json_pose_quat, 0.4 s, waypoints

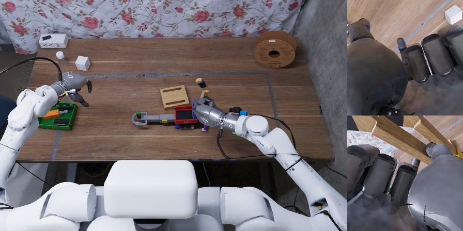R 484 -155 236, 97 5 -24, 3 -100 -7, 13, tips -49 -152 232, -48 -174 232, -23 -145 131, -4 -146 130, 13 -153 123. L 495 326 228, 0 0 -100, 100 2 0, 56, tips -67 140 220, -67 207 219, -29 158 121, -10 158 117, 5 162 110. Camera -166 -42 1252, 50 1 -87, 1 -100 0
{"right": {"position": [0.484, -0.155, 0.236], "rotation": [0.036, -0.789, 0.010, -0.614], "gripper": 0.013, "thumb": [-0.049, -0.152, 0.232], "index": [-0.048, -0.174, 0.232], "middle": [-0.023, -0.145, 0.131], "ring": [-0.004, -0.146, 0.130], "little": [0.013, -0.153, 0.123]}, "left": {"position": [0.495, 0.326, 0.228], "rotation": [0.001, 0.700, 0.714, 0.001], "gripper": 0.056, "thumb": [-0.067, 0.140, 0.220], "index": [-0.067, 0.207, 0.219], "middle": [-0.029, 0.158, 0.121], "ring": [-0.010, 0.158, 0.117], "little": [0.005, 0.162, 0.110]}}

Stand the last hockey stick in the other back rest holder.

{"right": {"position": [0.485, -0.155, 0.227], "rotation": [0.041, -0.789, 0.002, -0.613], "gripper": 0.000}, "left": {"position": [0.496, 0.326, 0.228], "rotation": [0.001, 0.700, 0.714, 0.000], "gripper": 0.059, "thumb": [-0.066, 0.141, 0.220], "index": [-0.066, 0.206, 0.219]}}
